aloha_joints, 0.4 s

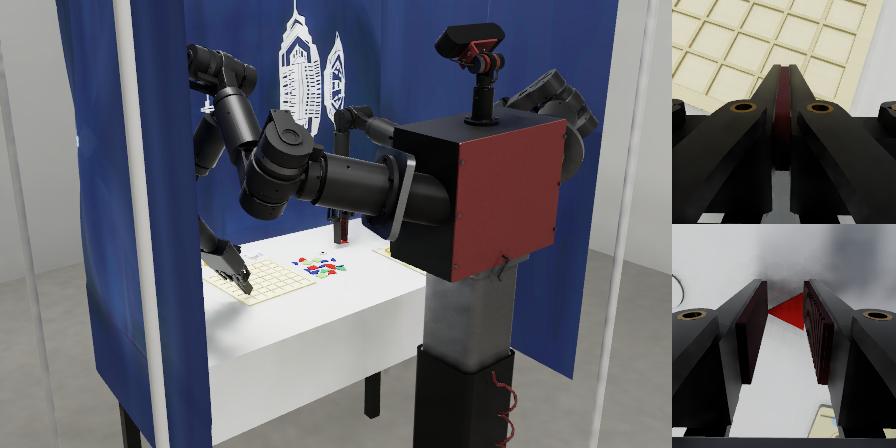R joints -33 92 130 -49 -16 98 -11, 629 -237 27, 0 2 -100, 16 -99 -2, 21. L joints -37 76 108 -104 86 57 146, 503 183 29, 23 -59 -77, -93 -36 -1, 0. Camera -997 1147 850, 72 -60 -34, -64 -77 0
[-0.641, 1.321, 1.887, -1.821, 1.496, 1.002, 2.556, 0.00, -0.575, 1.604, 2.272, -0.848, -0.286, 1.703, -0.197, 0.25]

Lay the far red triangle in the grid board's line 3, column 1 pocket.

[-0.637, 1.340, 1.899, -1.819, 1.485, 1.021, 2.552, 0.00, -0.566, 1.619, 2.268, -0.846, -0.292, 1.688, -0.179, 0.21]
